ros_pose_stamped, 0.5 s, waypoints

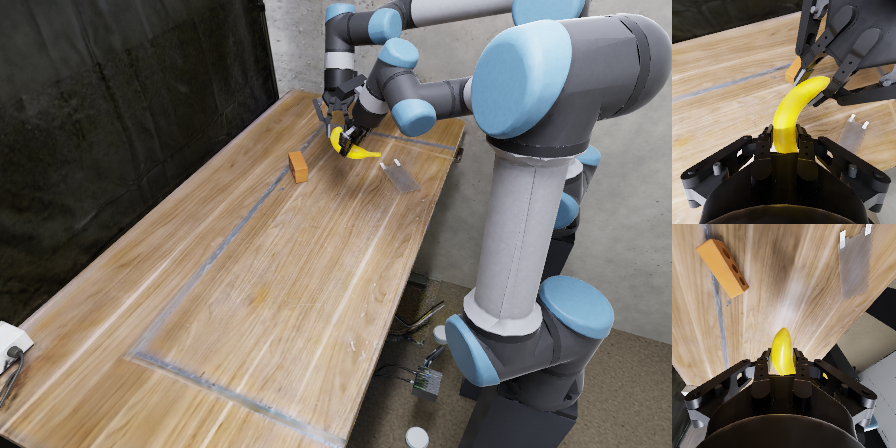R 577 -149 207, -13 40 -91, -96 -30 1, 32. L 520 -89 206, 40 -12 -91, -31 -95 -1, 32. Camera 191 826 790, 28 -70 -65, -93 -37 0
right_pose: {position: {x: 0.5771, y: -0.1494, z: 0.2066}, orientation: {x: -0.785, y: 0.580, z: 0.177, w: 0.124}}
right_gripper: {position: 0.0323}
left_pose: {position: {x: 0.5198, y: -0.0886, z: 0.2059}, orientation: {x: 0.964, y: -0.154, z: 0.213, w: 0.030}}
left_gripper: {position: 0.0317}

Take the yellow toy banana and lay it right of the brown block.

right_pose: {position: {x: 0.5784, y: -0.1496, z: 0.2069}, orientation: {x: -0.785, y: 0.581, z: 0.174, w: 0.125}}
right_gripper: {position: 0.0184}
left_pose: {position: {x: 0.5144, y: -0.0877, z: 0.2172}, orientation: {x: 0.965, y: -0.154, z: 0.212, w: 0.031}}
left_gripper: {position: 0.0849}
